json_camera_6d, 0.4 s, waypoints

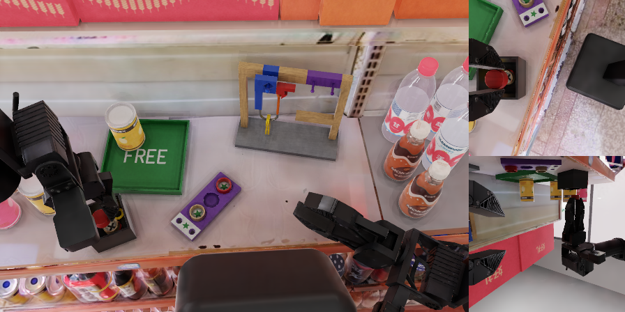R 117 82 767, -88 -48 2, 19 -38 -91, 49. L -235 105 814, 4 50 87, -92 35 -16, 29. Camera 852, -4 -49 -87
{"right": {"position": [0.117, 0.082, 0.767], "rotation": [-0.443, 0.790, -0.423, 0.192, -0.377, -0.906], "gripper": 0.049}, "left": {"position": [-0.235, 0.105, 0.814], "rotation": [0.380, 0.795, -0.473, -0.924, 0.349, -0.156], "gripper": 0.029}}

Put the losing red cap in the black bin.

{"right": {"position": [0.117, 0.082, 0.766], "rotation": [-0.443, 0.791, -0.422, 0.194, -0.375, -0.906], "gripper": 0.048}, "left": {"position": [-0.234, 0.109, 0.826], "rotation": [0.373, 0.803, -0.465, -0.927, 0.341, -0.155], "gripper": 0.017}}
